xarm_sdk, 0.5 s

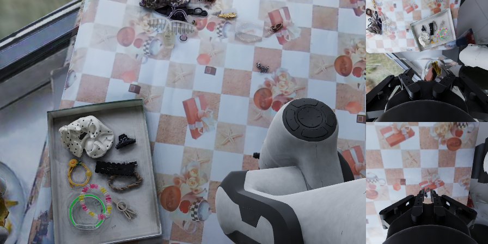R 292 -216 76, -7 -3 -100, -100 3 7, 18. L 335 300 328, 3 1 -100, -100 4 -2, 85. Camera 86 -73 952, 34 5 -94, 14 -99 0
right.set_servo_cartesian([292.3, -215.7, 75.8, 176.1, -2.0, -91.7])
right.set_gripper_position(181)
left.set_servo_cartesian([335.5, 300.3, 327.9, -178.6, 0.9, -92.1])
left.set_gripper_position(849)

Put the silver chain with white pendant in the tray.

right.set_servo_cartesian([262.7, -43.9, 89.2, 178.7, -0.5, -89.7])
right.set_gripper_position(1)
